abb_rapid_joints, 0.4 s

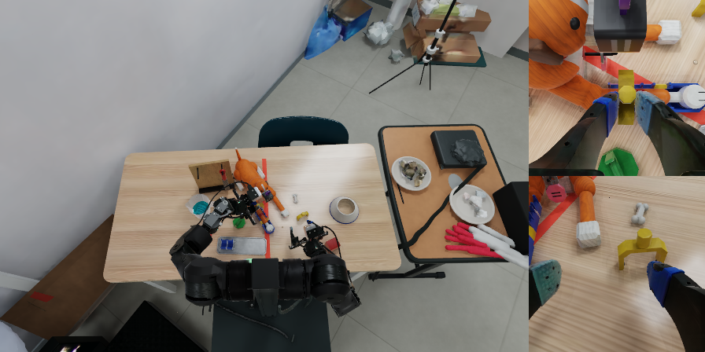R joints -9 21 -22 59 16 10 29, 277 -139 49, 88 35 -33, 36 -93 -5, 69. L joints -34 -28 53 68 -34 -28 30, 347 34 97, 33 -57 -75, -87 -50 0, 13. Camera -122 -6 1276, 46 1 -89, -2 -100 -1
T_ROB_R: MoveAbsJ [-9.2,21.0,-22.3,58.8,16.4,9.6,28.7], vmax, fine, tool0;
T_ROB_R: g_MoveTo 69.2;
T_ROB_L: MoveAbsJ [-33.7,-28.2,53.2,68.5,-34.2,-28.3,30.4], vmax, fine, tool0;
T_ROB_L: g_MoveTo 12.9;

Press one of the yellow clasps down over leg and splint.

T_ROB_R: MoveAbsJ [-7.7,22.4,-21.6,56.1,16.5,9.9,27.7], vmax, fine, tool0;
T_ROB_R: g_MoveTo 69.9;
T_ROB_L: MoveAbsJ [-36.0,-27.5,56.0,64.1,-34.4,-28.6,27.0], vmax, fine, tool0;
T_ROB_L: g_MoveTo 0.0;
